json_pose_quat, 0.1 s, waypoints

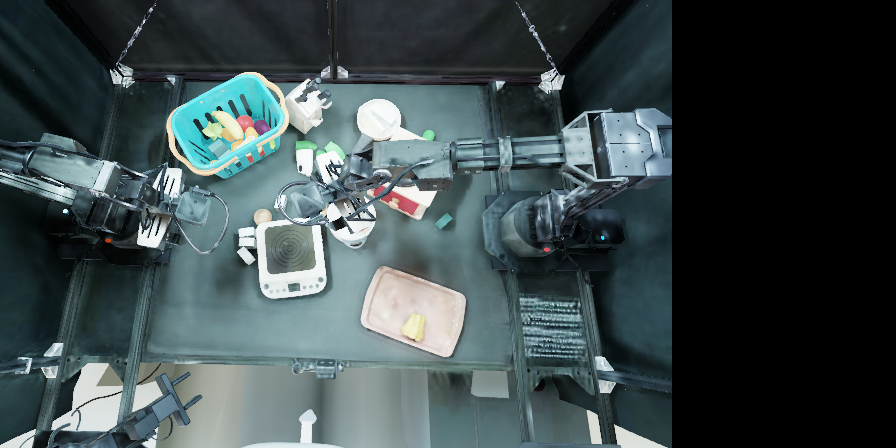R -5 13 178, -6 48 -88, -87 -45 -19, 58. L -32 282 151, -4 -25 -97, 99 -16 0, 63. Camera -234 -28 876, 27 2 -96, 2 -100 -1
{"right": {"position": [-0.005, 0.013, 0.178], "rotation": [0.200, -0.837, 0.487, 0.150], "gripper": 0.058}, "left": {"position": [-0.032, 0.282, 0.151], "rotation": [0.082, 0.756, 0.641, -0.099], "gripper": 0.063}}

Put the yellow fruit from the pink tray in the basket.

{"right": {"position": [-0.054, -0.048, 0.148], "rotation": [0.128, -0.896, 0.414, 0.100], "gripper": 0.059}, "left": {"position": [-0.031, 0.283, 0.150], "rotation": [0.083, 0.756, 0.641, -0.099]}}
